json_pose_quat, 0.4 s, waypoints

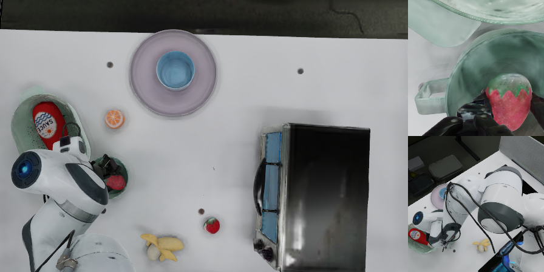R 415 264 45, -10 -18 -98, 87 -50 0, 40. Camera 497 33 1061, 5 -3 -100, 1 -100 3
{"arm": {"position": [0.415, 0.264, 0.045], "rotation": [0.053, 0.862, 0.497, -0.090], "gripper": 0.040}}

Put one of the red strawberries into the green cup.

{"arm": {"position": [0.416, 0.266, 0.054], "rotation": [0.052, 0.862, 0.497, -0.090], "gripper": 0.050}}
